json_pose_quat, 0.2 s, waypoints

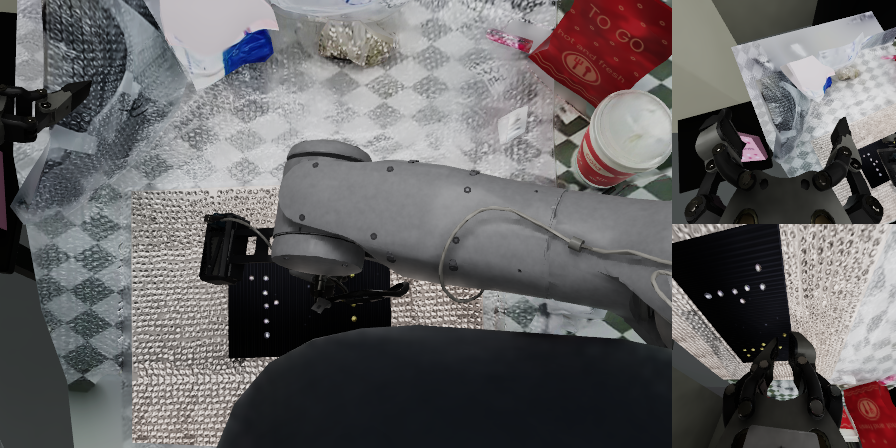R 328 62 47, -3 0 -100, 100 0 -3, 13. L 458 355 235, 80 -20 -57, -26 -97 -2, 121. Camera 169 37 1024, 20 2 -98, 10 -100 0
{"right": {"position": [0.328, 0.062, 0.047], "rotation": [0.010, -0.708, -0.706, 0.008], "gripper": 0.013}, "left": {"position": [0.458, 0.355, 0.235], "rotation": [0.052, 0.878, -0.120, 0.461], "gripper": 0.121}}

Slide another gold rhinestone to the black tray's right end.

{"right": {"position": [0.328, 0.061, 0.046], "rotation": [0.009, -0.706, -0.708, 0.008], "gripper": 0.014}}
